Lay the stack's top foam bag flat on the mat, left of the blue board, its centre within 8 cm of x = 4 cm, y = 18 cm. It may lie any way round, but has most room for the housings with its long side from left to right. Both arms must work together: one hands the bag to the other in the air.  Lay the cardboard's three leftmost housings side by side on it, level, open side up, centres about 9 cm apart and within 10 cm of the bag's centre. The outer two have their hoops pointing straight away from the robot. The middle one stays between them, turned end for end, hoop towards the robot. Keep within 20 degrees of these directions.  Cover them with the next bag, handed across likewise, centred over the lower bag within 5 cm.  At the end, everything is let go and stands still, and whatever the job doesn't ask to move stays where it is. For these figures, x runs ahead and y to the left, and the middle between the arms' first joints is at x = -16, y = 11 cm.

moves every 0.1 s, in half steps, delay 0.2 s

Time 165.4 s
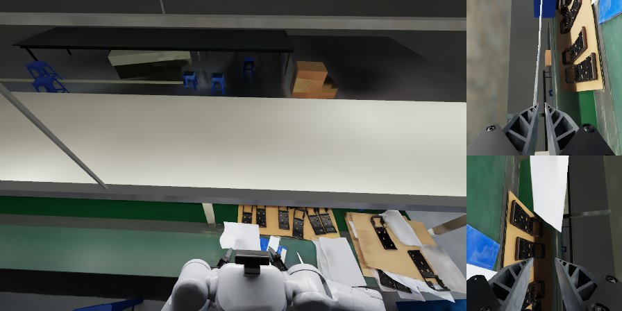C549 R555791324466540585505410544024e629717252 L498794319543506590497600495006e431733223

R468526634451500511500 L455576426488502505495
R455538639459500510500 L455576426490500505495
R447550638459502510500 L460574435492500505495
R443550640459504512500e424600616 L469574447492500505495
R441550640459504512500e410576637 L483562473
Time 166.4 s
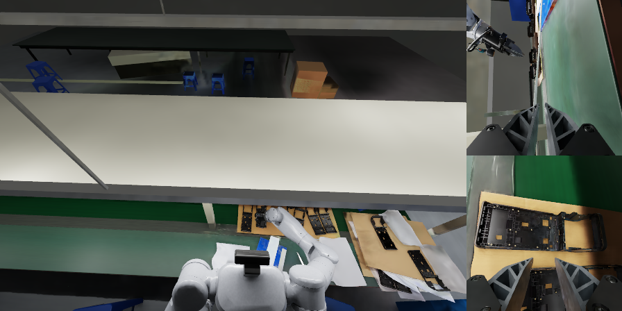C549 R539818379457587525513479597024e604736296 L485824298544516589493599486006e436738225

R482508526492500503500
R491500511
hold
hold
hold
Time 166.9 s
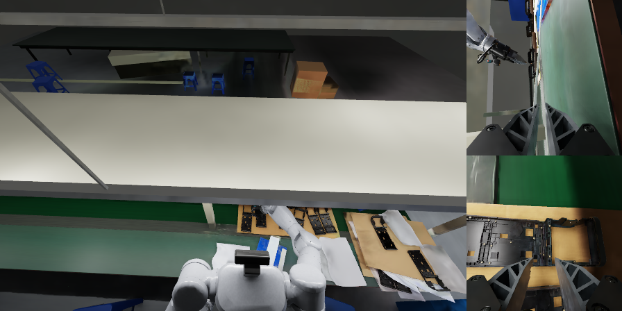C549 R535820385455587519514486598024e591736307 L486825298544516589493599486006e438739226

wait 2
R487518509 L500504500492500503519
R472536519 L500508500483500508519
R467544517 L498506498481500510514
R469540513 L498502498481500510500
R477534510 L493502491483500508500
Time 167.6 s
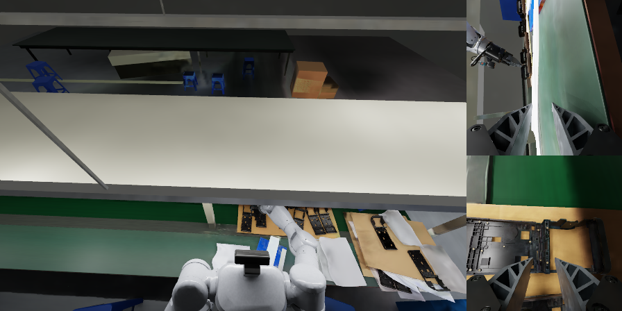C549 R531825388455587519514486598024e585736309 L486827298543526586488596476024e435737224

R481530508 L490500483485500507500
R488516505 L481500464492500505500
R496506500 L473496450
L473502448
L476502456
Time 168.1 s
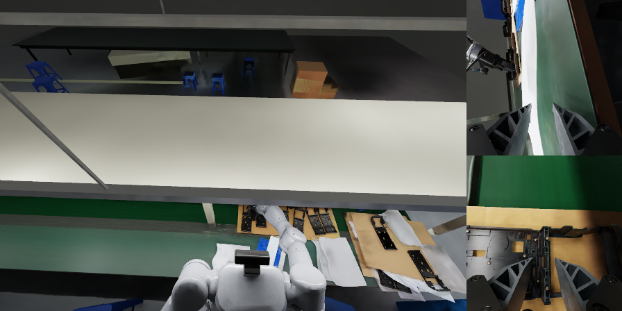C549 R527831389455587519514486598024e575736313 L483827292542536583484593468024e430731222

L486500477
L493502491
hold
hold
R500500500500500500475 L489472495
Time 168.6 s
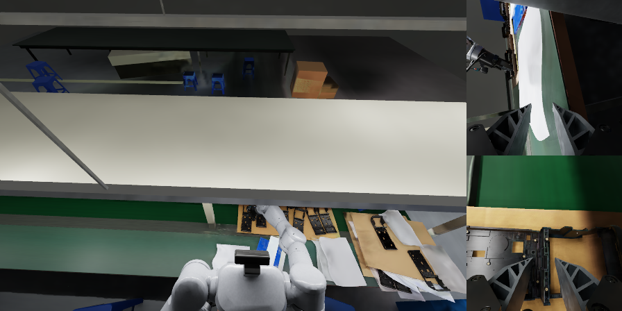C549 R527831389455587519514486598024e575736313 L480827287541537583483593467024e429728220

R500500500500500500475 L479446492
R500502500500500500488 L455430494502500498500
R500502500500500500493 L438422500506500497500
R500476498496500500493 L417428512512500495500
R500452496492500501493 L405436519513502493500
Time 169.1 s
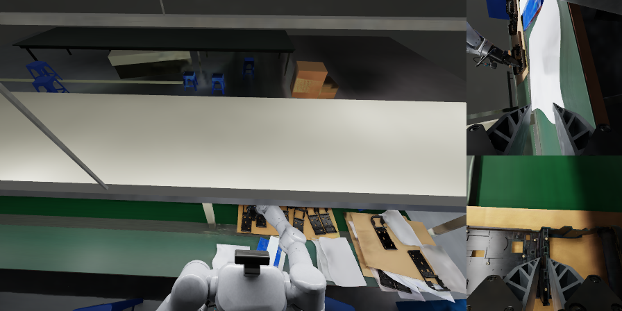C549 R527831389455587519514486598008e578736312 L472815287541535584485594469024e422720220

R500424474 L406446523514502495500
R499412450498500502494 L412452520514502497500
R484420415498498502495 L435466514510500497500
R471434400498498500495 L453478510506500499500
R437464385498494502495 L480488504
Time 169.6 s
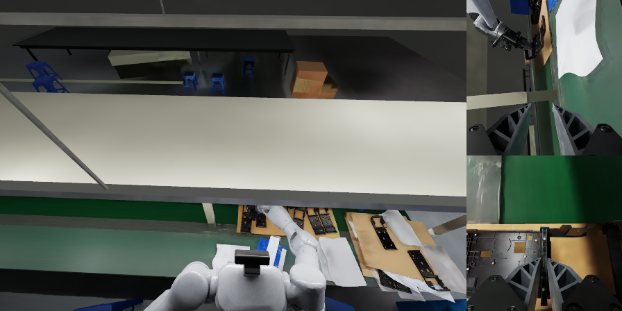C549 R526814380456588516515490598005e590737306 L451801292543522588490598480024e413710224

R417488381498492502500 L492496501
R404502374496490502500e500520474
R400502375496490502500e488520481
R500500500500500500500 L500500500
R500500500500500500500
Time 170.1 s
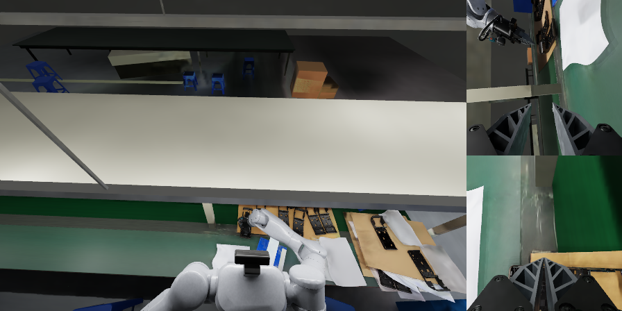C549 R507810352455588512510491599000e597740298 L449800293543521588490598481024e411709225

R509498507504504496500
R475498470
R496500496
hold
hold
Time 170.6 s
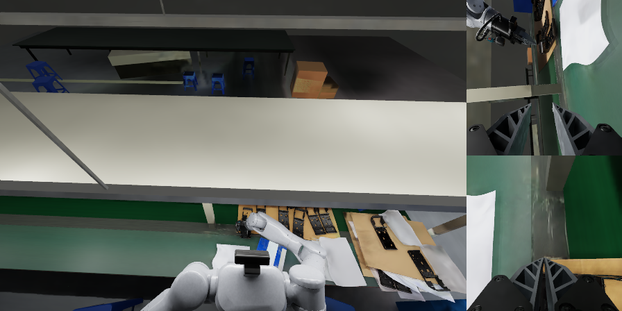C549 R507810352455589513510491599000e597740297 L449800293543521588490598481024e411709225

R513504515500500500525
R531510531500502502525
R553516553500504500518
R566522562
R571522568
R571522568502504500500
R566518562
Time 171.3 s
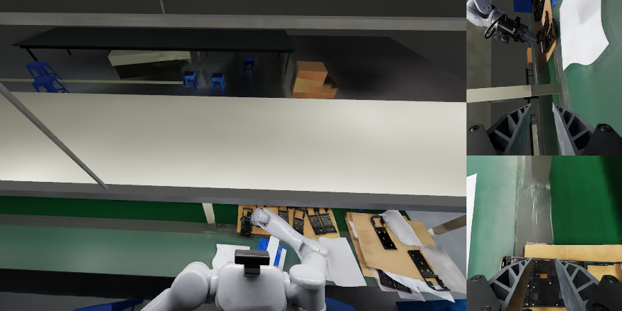C549 R518815363454588513510491599024e598738299 L449800293543521588490598481024e411709225

R562518557
R544512544
R529506531
R511500515
R503498508
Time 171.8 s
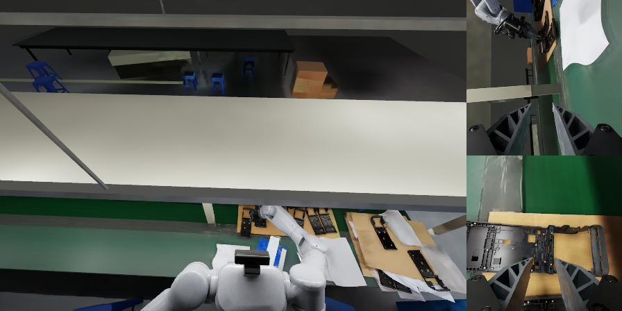C549 R531819375455588514512490599024e597735303 L449800293543521588490598481024e411709225

R496498502
hold
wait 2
R490518505500504502500
R481540508502508502500
R476548504500506502500
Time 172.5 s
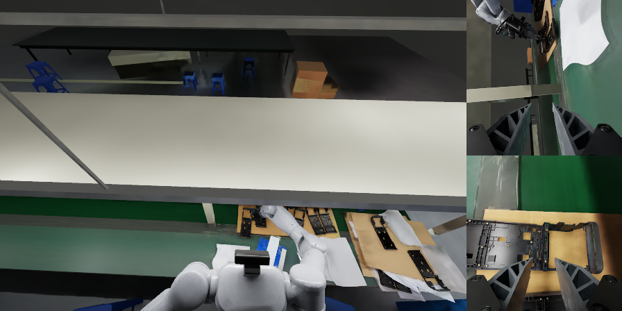C549 R531820377455588515513490599024e595736304 L449800293543521588490598481024e411709225

R476544500
R480536504
R482530504
R488516503
R496506500
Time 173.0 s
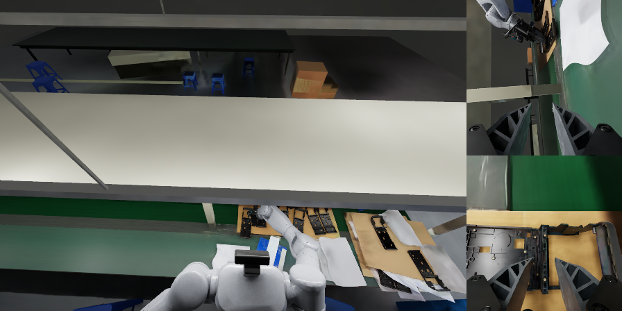C549 R527829378454587516516490598024e589738305 L449800293543521588490598481024e411709225

hold
hold
hold
R502502500500500498475
R500502500500500498475
R500500500500500500488
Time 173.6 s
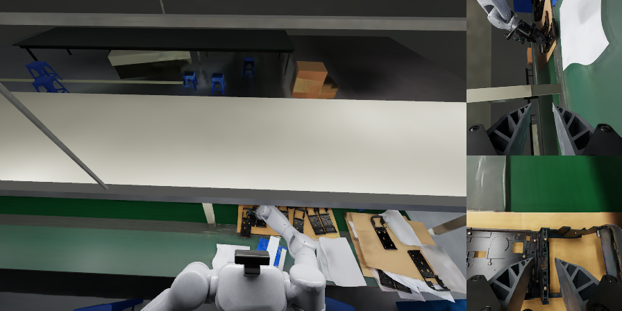C549 R526830378454587516516490598012e587739306 L449800293543521588490598481024e411709225

R500500500500500500494
R500474496498500500494
R499450492494500501494
R499422466
R499410442
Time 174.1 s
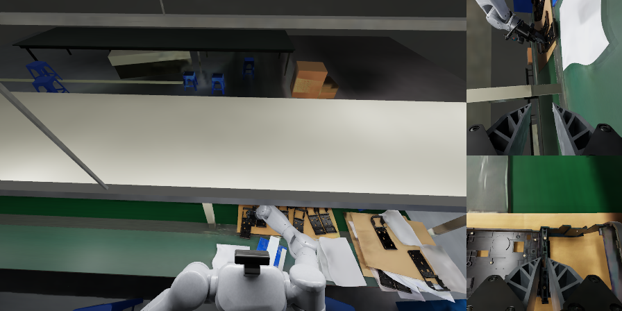C549 R526827377455588515516491598006e589738305 L449800293543521588490598481024e411709225

R474424410500496502495
R450444394
R417472385496492502495
R399492385496490502495e487520485
R387502384498490502495e469526491
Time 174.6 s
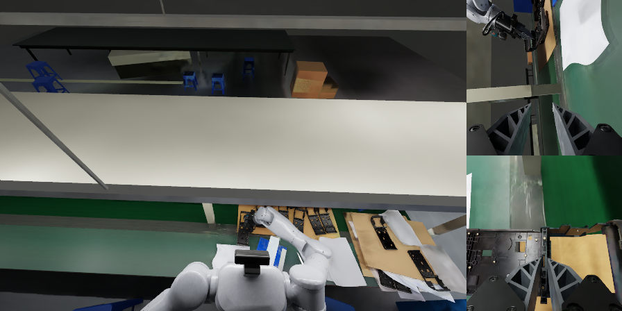C549 R518810360454588514515492599006e600738297 L449800293543521588490598481024e411709225

R382500380496488502495
R382500380496488502495
R383500384496490502495
R401520403496492502495
R419540423498494502495
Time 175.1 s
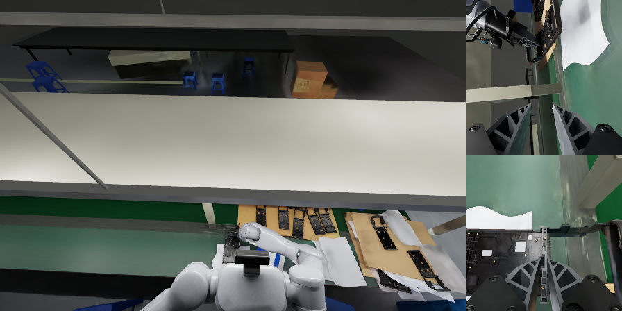C549 R490811330454588509507494600005e591745293 L449800293543521588490598481024e411709225

R449544449
R464534461
R484516483
R493506493
hold
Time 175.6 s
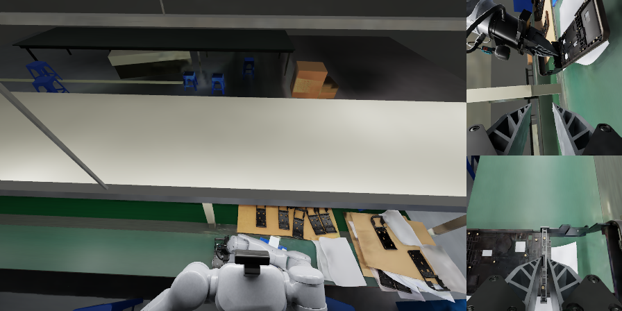C549 R478818319453588507504494600005e582751289 L449800293543521588490598481024e411709225

hold
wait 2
R498514504498498504495
R499530506499498506495
R503538506
R502534500
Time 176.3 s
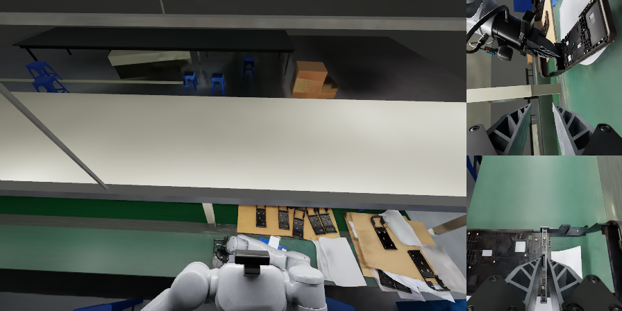C549 R477821319451587506503495600005e581752288 L449800293543521588490598481024e411709225

R500526498
R500524498
R500514498
R500506498
R500502498
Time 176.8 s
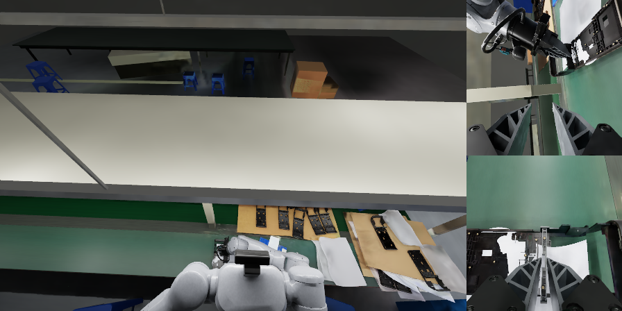C549 R477827320450587506503495600005e580752288 L449800293543521588490598481024e411709225

R500502498
R502502498
R502502498
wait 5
R500502498498498500520
R500502498498498500520
R500500502500500500515
R498496504
R498496502
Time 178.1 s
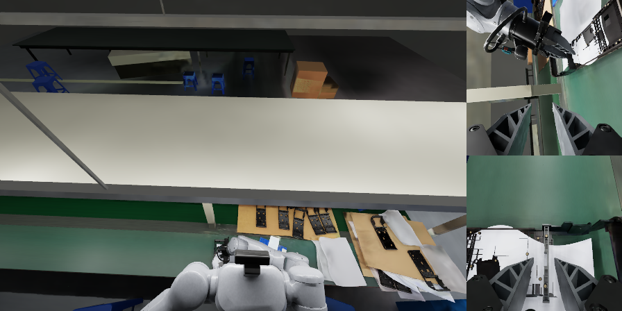C549 R477828319451587505503496600024e580752288 L449800293543521588490598481024e411709225

hold
hold
R514476501
R528452499
R562444540506500499500
R587450576510502497500
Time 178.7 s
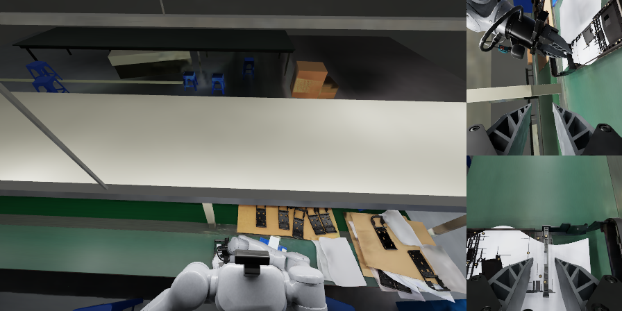C549 R479823319450587505503496600024e583750289 L449800293543521588490598481024e411709225

R609462610513504493500
R609468618515502493500
R614474624515504489500
R614476622515506487500
R614486622512508479500e532444543
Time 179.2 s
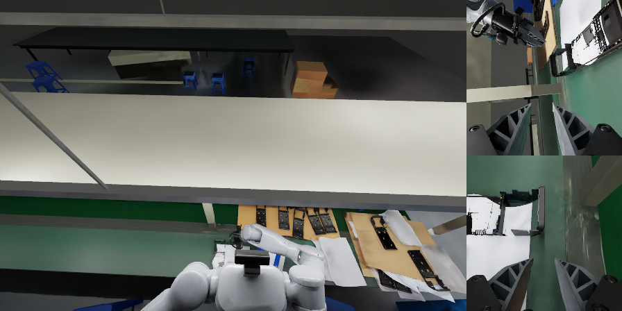C549 R503813342454588513503487599024e597741295 L449800293543521588490598481024e411709225

R616494620512510473500e519446548
R613502616511512465500
R611510612510514461500
R602518605508514455500
R600522601506516451500
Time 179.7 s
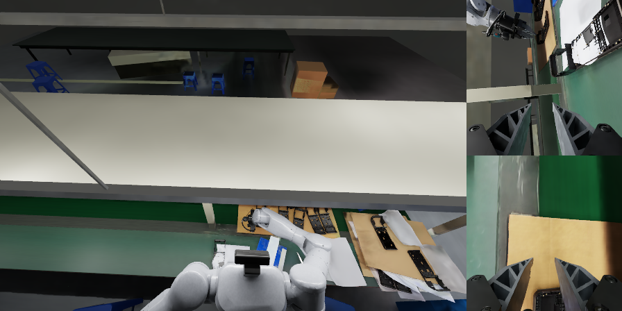C549 R531813370480595525508476597024e600730306 L449800293543521588490598481024e411709225

R583518589506514457500
R568514578505512463500
R547512554504508474500
R530508539502506482500
R512504519501502492500
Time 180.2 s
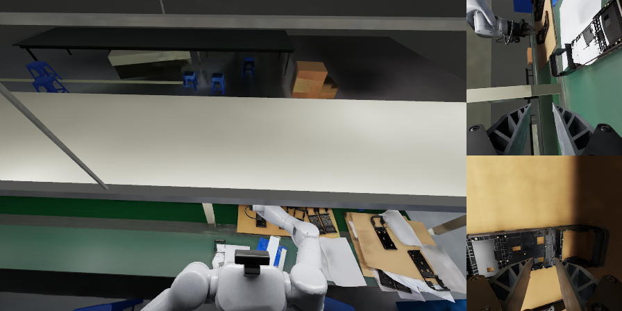C549 R553818390516594529510470595024e589726316 L449800293543521588490598481024e411709225

R501500506
hold
hold
hold
hold
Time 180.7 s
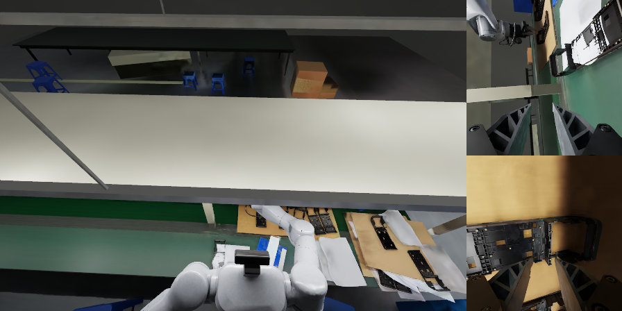C549 R554819392519594529510469595024e585726318 L449800293543521588490598481024e411709225

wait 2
R505520514
R508540525
R508546521
R501544514
R501538508
R499534506
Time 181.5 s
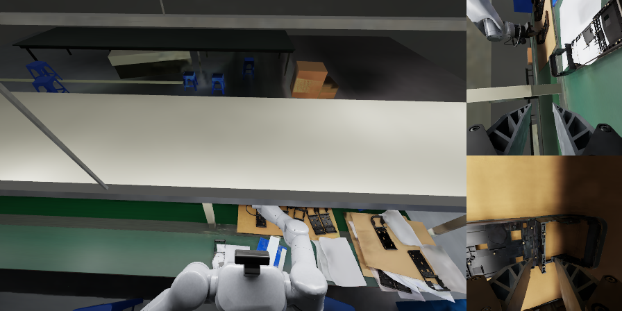C549 R557826397520593530509468594024e578728319 L449800293543521588490598481024e411709225

R496520502
R494506499
R494500499
hold
hold
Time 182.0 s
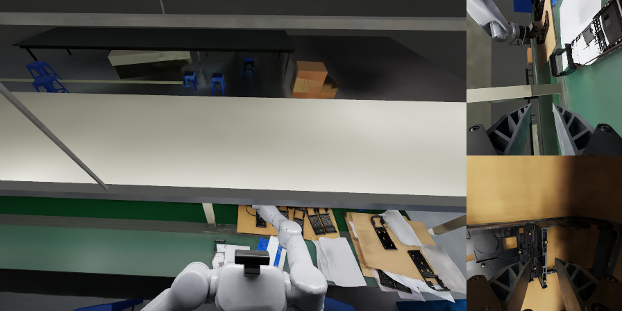C549 R557831398520593529509468594024e571730319 L449800293543521588490598481024e411709225

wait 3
R500502500500502500475
R500502500500502500475
R498502500500500500488
R498502498500500500491
R498476498496500500491
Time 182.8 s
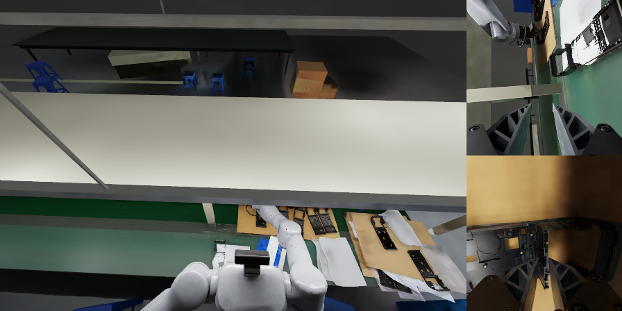C549 R557831398520594529511469594009e572729319 L449800293543521588490598481024e411709225

R498450498490500501491
R503424488492500501491
R508414473494500501492
R504420437494488505494
R502428415495478509495
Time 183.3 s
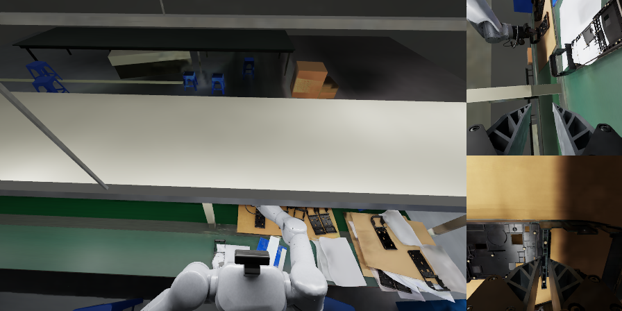C549 R555819393519596522511476596005e583724319 L449800293543521588490598481024e411709225

R494454392488450523495
R487472387483426536495
R491484382479418538495
R489488383477418538495
R483490387483416534495
